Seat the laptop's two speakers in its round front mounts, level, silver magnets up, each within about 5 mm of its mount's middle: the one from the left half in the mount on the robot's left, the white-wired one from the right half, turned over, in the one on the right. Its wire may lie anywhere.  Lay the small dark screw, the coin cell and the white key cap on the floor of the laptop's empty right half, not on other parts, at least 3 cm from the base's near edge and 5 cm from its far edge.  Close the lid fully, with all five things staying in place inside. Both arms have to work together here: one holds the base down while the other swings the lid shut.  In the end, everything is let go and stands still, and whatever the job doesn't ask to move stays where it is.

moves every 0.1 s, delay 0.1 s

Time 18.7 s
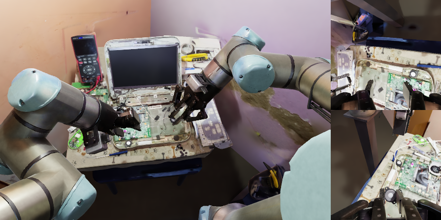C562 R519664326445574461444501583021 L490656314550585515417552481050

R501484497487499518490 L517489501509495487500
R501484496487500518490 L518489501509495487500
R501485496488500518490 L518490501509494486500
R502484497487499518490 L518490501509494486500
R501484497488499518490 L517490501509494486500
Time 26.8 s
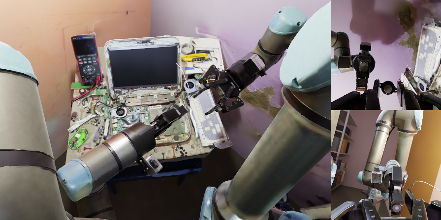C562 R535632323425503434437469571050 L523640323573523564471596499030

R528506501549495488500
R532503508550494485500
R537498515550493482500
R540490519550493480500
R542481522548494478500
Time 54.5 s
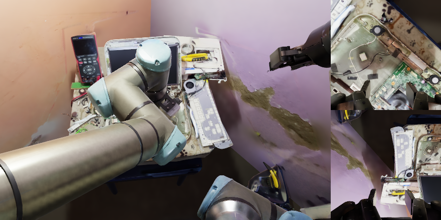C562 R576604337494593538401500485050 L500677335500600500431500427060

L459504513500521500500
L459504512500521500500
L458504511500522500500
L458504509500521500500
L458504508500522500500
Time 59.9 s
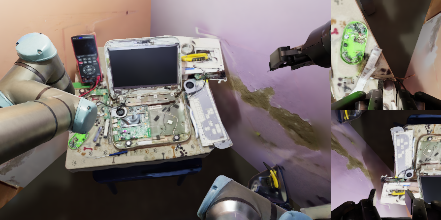C562 R576604337494593538401500485050 L436683341500600500408500539018

L500482501
hold
hold
L509500502500503500490
L535502507500513500490
L572504511500526500490
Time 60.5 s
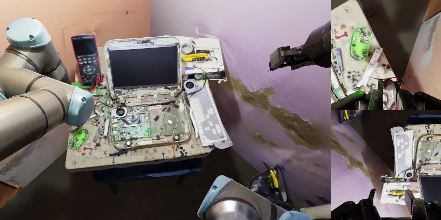C562 R576604337494593538401500485050 L438676342500600500409500541018

L605506510500538500490
L625508502501544500490
L632510490501546500490
L624510479500542500490
L602509475500535500490
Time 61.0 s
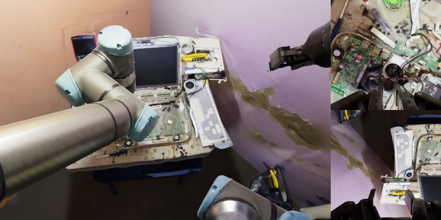C562 R576604337494593538401500485050 L487679343500600501449500586018

L567506479500523500490
L530503489500511500490
L508500498
hold
hold
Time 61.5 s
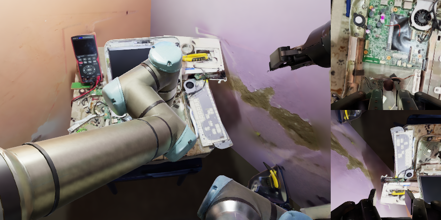C562 R576604337494593538401500485050 L509681336500600500473500596018

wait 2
L500505501
L500510501
L500514501
L500515501
L500515501
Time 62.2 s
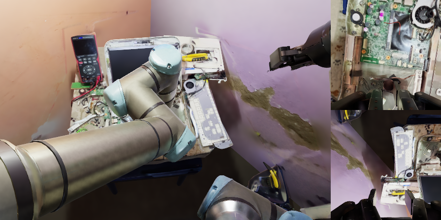C562 R576604337494593538401500485050 L510684337500600500473500596018

L500515500
L499511499
L500507499
L500504500
L500504500
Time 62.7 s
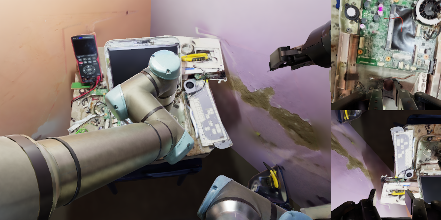C562 R576604337494593538401500485050 L510689337500600500473500596018

L500502500
hold
L500500499500500500514
L500500499500500500506
L500500499500500500506
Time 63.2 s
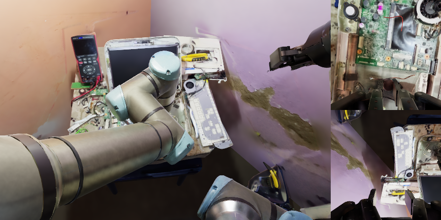C562 R576604337494593538401500485050 L510690337500600500473500596021

hold
L500498500
L500496500
L500492500
L500489500
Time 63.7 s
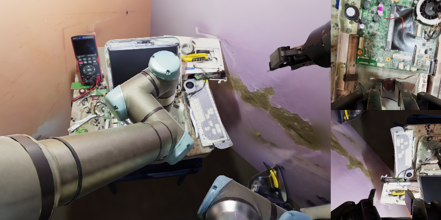C562 R576604337494593538401500485050 L509689337500600500473500596024

L500483500
L500480500
L496484496500500500476
L492491493500500500476
L488496489500500500476
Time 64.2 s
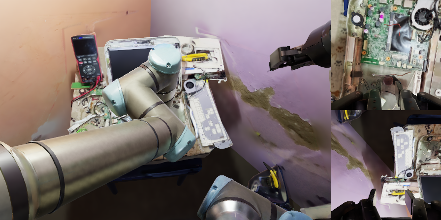C562 R576604337494593538401500485050 L508683336500600500473500596017

L488496489500500500491
L491497492
L491498492
L490500491
L487500489
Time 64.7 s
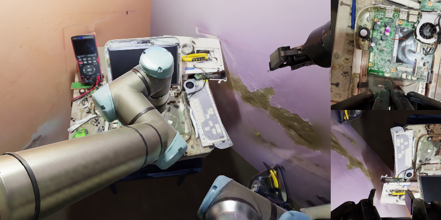C562 R576604337494593538401500485050 L504682332500600500473500596001

L488500490
L488499490
L489500490
L488500489
L488500489
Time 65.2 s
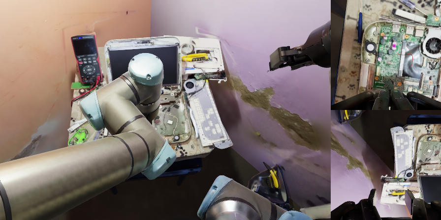C562 R576604337494593538401500485050 L498682327500600500473500596001

L488499489
L489500490
L490500491
L491500492
L492499493
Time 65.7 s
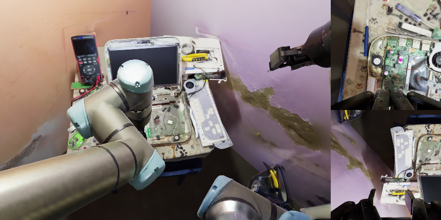C562 R576604337494593538401500485050 L493682322500600500473500596001

L493500493
L493500494
L494500494
L494499495
L495500496
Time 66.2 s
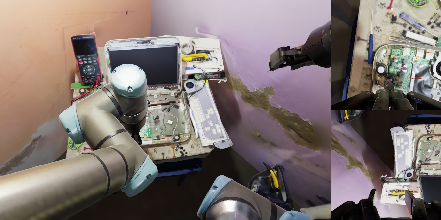C562 R576604337494593538401500485050 L489682319500600500473500596001

L496500496
L496500497
L496499497
L497500497
L497500497
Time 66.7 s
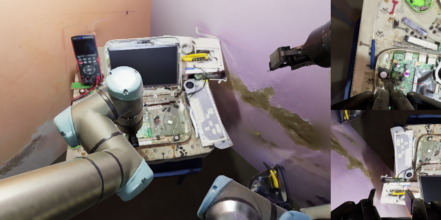C562 R576604337494593538401500485050 L488682317500600500473500596001

L497500497
L497499498
L498500498
L498500499
L498500498
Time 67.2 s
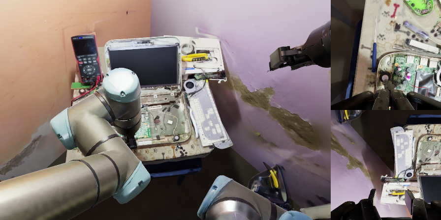C562 R576604337494593538401500485050 L486682316500600500473500596001

L498499498
L498500498
L498500498
L498500498
L498500498
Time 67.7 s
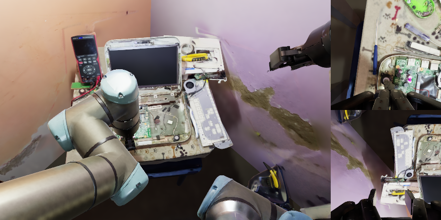C562 R576604337494593538401500485050 L485682315500600500473500596001

L498500499
L498500499
hold
hold
hold
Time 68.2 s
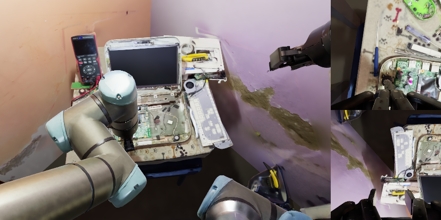C562 R576604337494593538401500485050 L485682315500600500473500596001

hold
L500502500
L500504499
L500506499
L500506499
L500505500
L500504499
L500504499
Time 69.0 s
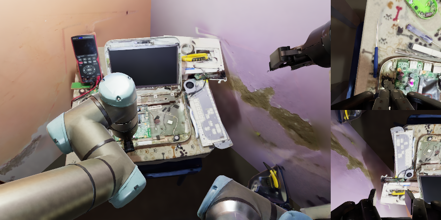C562 R576604337494593538401500485050 L485684315500600500473500596001

L500504499
L501504500
L501503499
L501503499
L500503499
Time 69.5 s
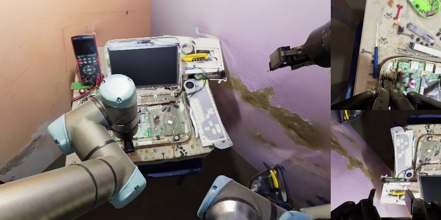C562 R576604337494593538401500485050 L485685315500600500473500596001

L500504500
L500504500
L500504500
L500503499
L500503499
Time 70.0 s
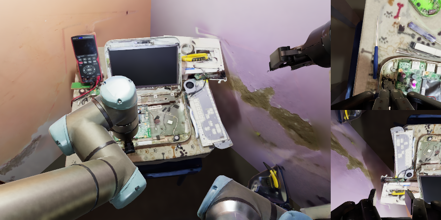C562 R576604337494593538401500485050 L485687315500600500473500596001

L500503499
L500503500
hold
hold
hold
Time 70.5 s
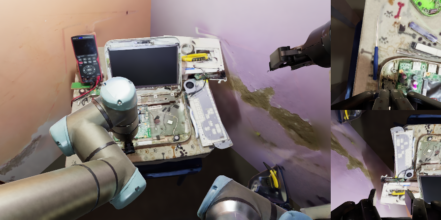C562 R576604337494593538401500485050 L485687315500600500473500596001

hold
hold
hold
hold
L500501500
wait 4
L500498500
L500496500
L500492499
L500489500
L500484500
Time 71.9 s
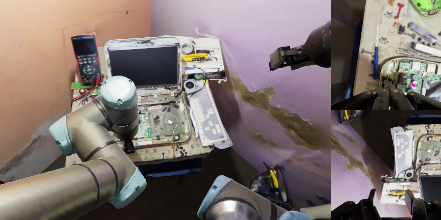C562 R576604337494593538401500485050 L485686315500600500473500596001

L500482501
L500470506
L500461511
L500451517
L499450519
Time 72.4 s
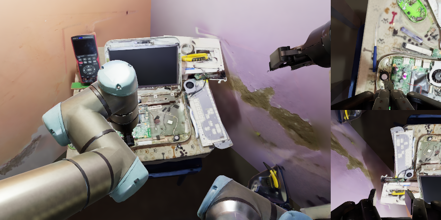C562 R576604337494593538401500485050 L485674317500600500473500596001

L499448520
L500449520
L500467512
L500486505
hold
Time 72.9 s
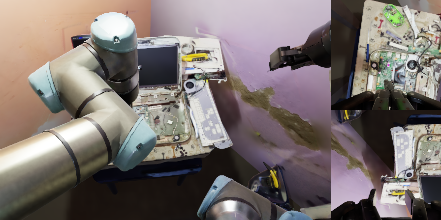C562 R576604337494593538401500485050 L485654325500600500473500596001

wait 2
L501498504
L505494514
L510488530
L514483546
L515480560
L514479570
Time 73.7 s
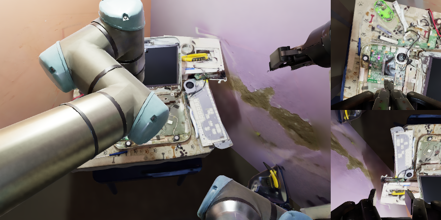C562 R576604337494593538401500485050 L490648339500600500473500596001

L511480577
L506482581
L501486582
L495489579
L491493573
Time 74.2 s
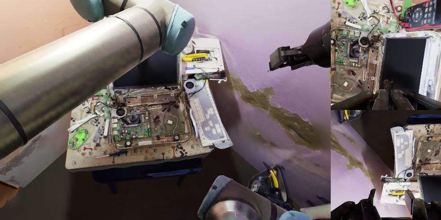C562 R576604337494593538401500485050 L492640376500600500473500596001

L488496565
L487500554
L488501540
L491502524
L496501511
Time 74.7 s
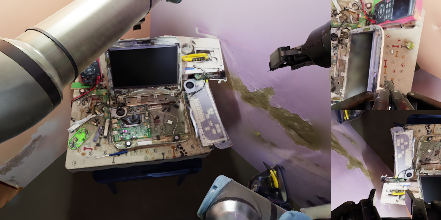C562 R576604337494593538401500485050 L488639397500600500473500596001

L498501503
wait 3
R497503501
R490512506497499501500
R478525511495499503500
R465540516492499504500
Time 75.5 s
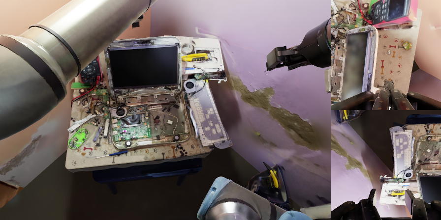C562 R574606338493593536401499484050 L487639399500600500473500596001

R451552515491499504500
R437564512488499503500
R426572503487499502500
R418579492487499501500
R415583478487499499500
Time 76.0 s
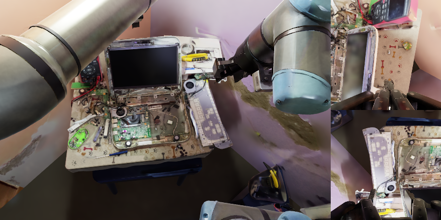C562 R548632343488597520402491484050 L487639399500600500473500596001

R416584464488499496500
R423580453490499494500
R433574445492499493500
R446566443494499494500
R459555447495499494500
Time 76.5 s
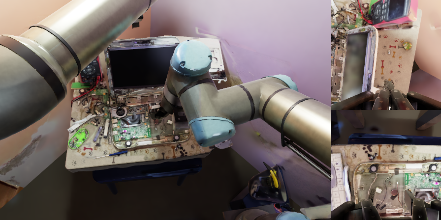C562 R513668325495600504401495484050 L487639399500600500473500596001

R473541457497500495500
R485525472498500496500
R494511487
R499503497
hold
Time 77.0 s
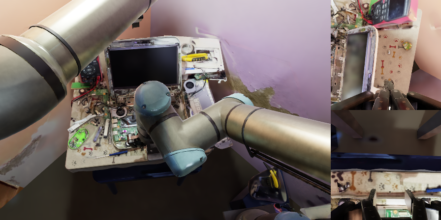C562 R503682310501600500401501483050 L487639399500600500473500596001

hold
hold
R500506500500500500463
R499511500500500500463
R499514500500500500464
R499514500500500500479
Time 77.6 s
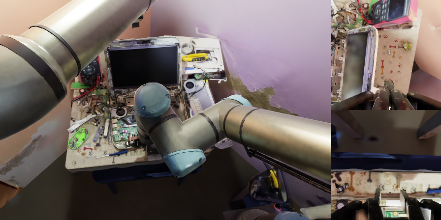C562 R503685311501600500401501483027 L487639399500600500473500596000

R500514500500500500493
R500515499
R500510499
R500507499
R500503499
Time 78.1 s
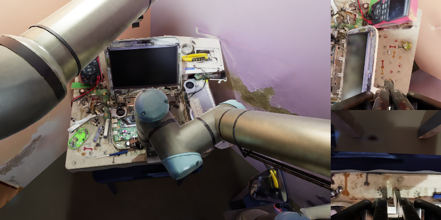C562 R503690311501600500401501483013 L487639399500600500473500596000

R500504499
R500502499
hold
R500501499500500500487
R500500500500500500487
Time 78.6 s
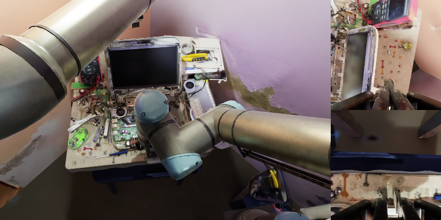C562 R503691311501600500401501483013 L487639399500600500473500596000

R500500500500500500488
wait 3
R500498499
R500496499
R500492499
R500489500
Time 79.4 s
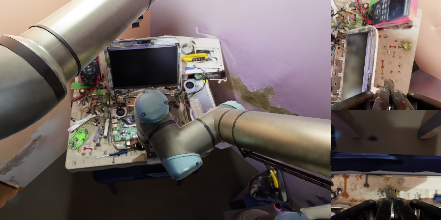C562 R503690310501600500401501483002 L487639399500600500473500596000

R499467502
R499448503
R499456503
R499481501
R500500501
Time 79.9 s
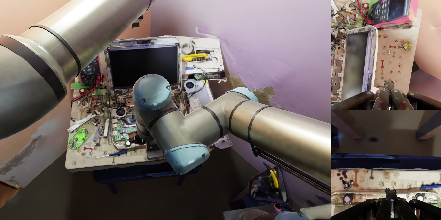C562 R503676310501600500401501483002 L487639399500600500473500596000

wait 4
R505501512
R519504540
R539508574
R558511593500501500498
R564512587
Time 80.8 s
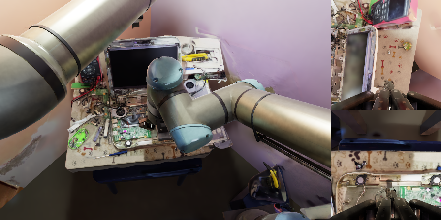C562 R512678327501600500401501483002 L487639399500600500473500596000

R551509561500502500498
R526504529
R507501508
hold
hold
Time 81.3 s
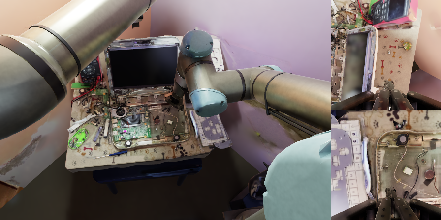C562 R528681347501600500401501485002 L487639399500600500473500596000

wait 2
R500505500
R500510500
R500514500
R500514499
R500515499
R500515499
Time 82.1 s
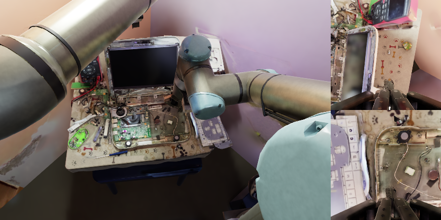C562 R528686347501600500401501485002 L487639399500600500473500596000

R500511499
R500507499
R500504499
R500504499
R500502499
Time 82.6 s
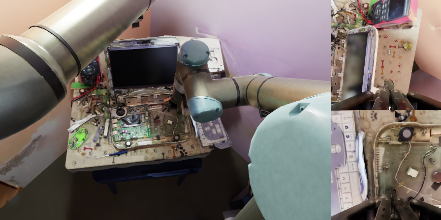C562 R528690347501600500401501485002 L487639399500600500473500596000

hold
R500501499500500500514
R500501499500500500506
R500501499500500500506
R500500499500500500495
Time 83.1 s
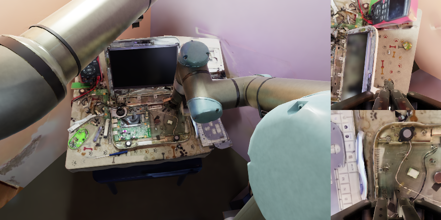C562 R528690347501600500401501485011 L487639399500600500473500596000

R500498499
R500496500
R500491500
R500488501
R500483502
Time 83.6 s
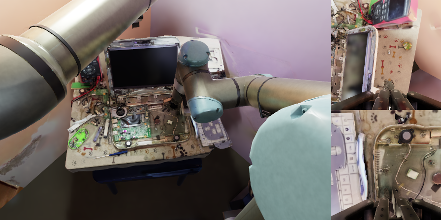C562 R528689347501600500401501485008 L487639399500600500473500596000

R500480502
R499466502501500500492
R499455502501500500492
R499465502501500500492
R500484502
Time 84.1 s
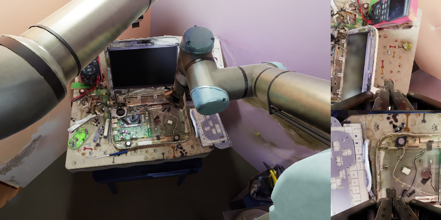C562 R527676347501600500401501485001 L487639399500600500473500596000

hold
hold
R503501498495506500500
R505502495489512500500
R507504492485517499500
R506504492485517499500
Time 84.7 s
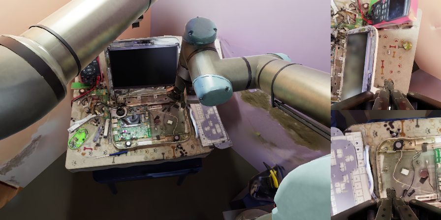C562 R529675345501600492400500494000 L487639399500600500473500596000

R506504492485516499500
R506504493485516499500
R506504493485517499500
R506504493485517499500
R506504493485517499500
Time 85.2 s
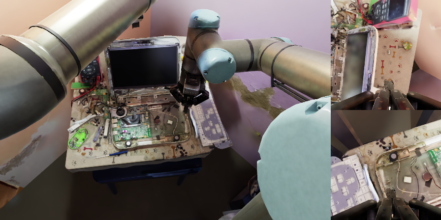C562 R532677341498595468402504520000 L487639399500600500473500596000

R506504493485516499500
R506504493485517499500
R506504493485517499500
R506504492485517498500
R506504493486516498500
